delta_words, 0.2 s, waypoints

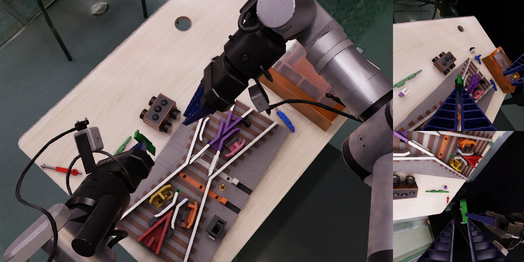R -17 780 305, -55 72 -41, 0 -49 -87, 25. L -112 812 261, 24 58 78, 84 -52 13, 6. Camera 1024, 0 94 34, 100 0 0

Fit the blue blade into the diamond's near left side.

R right 33 up 3 away 10 cw 4 tipright 8 open 1 L right 0 tipaway 0 close 6
